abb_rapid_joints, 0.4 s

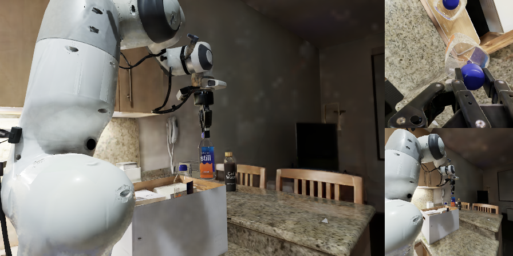R joints 3 9 22 -87 -4 97 62, 567 234 456, 2 -1 -100, 60 80 0, 30. Camera -91 -343 460, 71 70 3, 70 -71 -4
MoveAbsJ [2.7,9.0,21.8,-87.5,-3.8,97.0,62.4], vmax, fine, tool0;
g_MoveTo 30.2;

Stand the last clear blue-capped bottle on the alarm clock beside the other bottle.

MoveAbsJ [4.5,13.4,22.4,-81.8,-4.7,94.3,64.5], vmax, fine, tool0;
g_MoveTo 0.0;
